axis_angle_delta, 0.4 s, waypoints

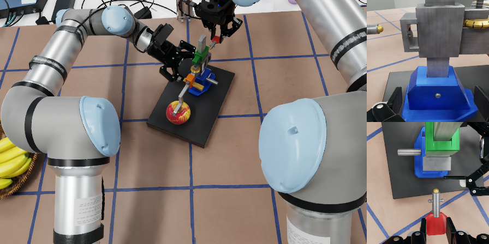R 762 -105 159, -5 5 -100, 52 85 2, 28. L 682 -33 81, -50 -81 -31, -85 53 0, 89. Camera 171 -20 808, 41 4 -91, -2 -100 -5

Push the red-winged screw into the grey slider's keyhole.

right position: 0.0 0.0 0.0; gripper: 0.0
left position: -0.8 -1.4 -0.3; rotation: -0.31 -0.90 0.30 0.2
